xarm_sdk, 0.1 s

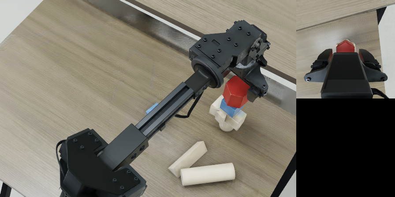R 448 -76 169, 20 -3 -98, -19 -98 -1, 56. Camera 31 -188 844, 39 28 -88, 58 -81 0
arm.set_servo_cartesian([447.7, -76.2, 168.8, -179.6, -11.8, -11.2])
arm.set_gripper_position(850)

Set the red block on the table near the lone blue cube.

arm.set_servo_cartesian([447.5, -76.8, 146.5, -179.6, -13.1, -11.1])
